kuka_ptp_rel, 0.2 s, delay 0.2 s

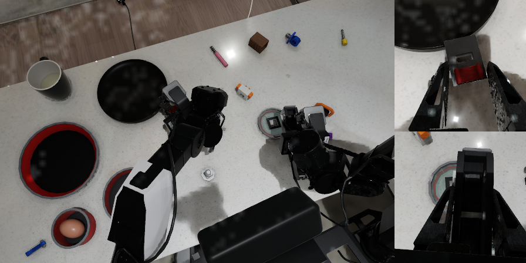R joints 39 91 -15 -45 -51 33, 298 -259 81, 75 -27 -60, -34 -94 -1, 34. L joints -48 147 -128 22 55 -37, 480 -8 41, 74 20 -65, 25 -97 -2, 37. Camera 186 51 718, 29 -13 -95, -41 -91 0

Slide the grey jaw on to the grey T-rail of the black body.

R: GRIP(0.0)
L: PTP_REL {A1 -0.14, A2 -5.74, A3 14.72, A4 -10.70, A5 -2.65, A6 3.63}
L: GRIP(0.0)
